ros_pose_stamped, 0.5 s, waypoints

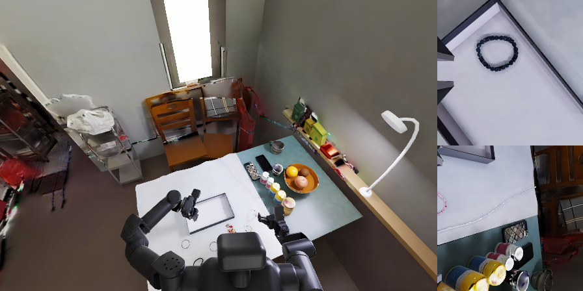R 359 -211 204, 81 15 -57, 17 -99 -3, 107. L 373 238 79, 1 0 -100, -33 -94 0, 23. Camera -74 52 1316, 64 1 -77, -2 -100 -2
right_pose: {position: {x: 0.3590, y: -0.2115, z: 0.2038}, orientation: {x: -0.884, y: -0.069, z: -0.460, w: 0.050}}
right_gripper: {position: 0.1066}
left_pose: {position: {x: 0.3731, y: 0.2375, z: 0.0789}, orientation: {x: 0.986, y: -0.168, z: 0.004, w: 0.001}}
left_gripper: {position: 0.0235}

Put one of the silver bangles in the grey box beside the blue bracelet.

left_pose: {position: {x: 0.2520, y: 0.2570, z: 0.0595}, orientation: {x: 0.985, y: -0.172, z: 0.000, w: 0.001}}
left_gripper: {position: 0.0239}
